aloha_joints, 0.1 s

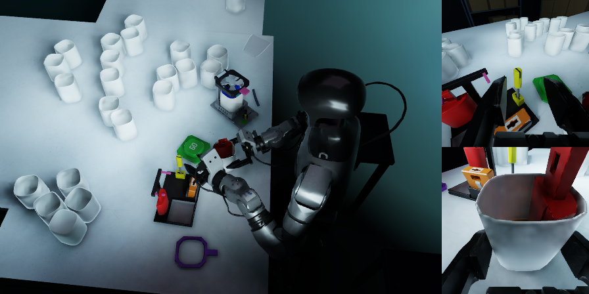R joints -10 -33 43 -8 28 1 -8, 277 -33 39, 77 56 -31, 59 -81 0, 72. L joints -15 33 -11 -35 -32 41 12, 341 83 148, 91 -36 -21, -38 -92 -5, 46. Camera 58 608 1090, 20 -53 -83, -94 -35 0
[-0.261, 0.569, -0.188, -0.612, -0.566, 0.722, 0.205, 0.57, -0.182, -0.577, 0.748, -0.145, 0.489, 0.018, -0.144, 0.90]

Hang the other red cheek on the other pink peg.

[-0.282, 0.612, -0.299, -0.625, -0.564, 0.739, -0.028, 0.58, -0.182, -0.577, 0.748, -0.145, 0.489, 0.018, -0.144, 0.74]
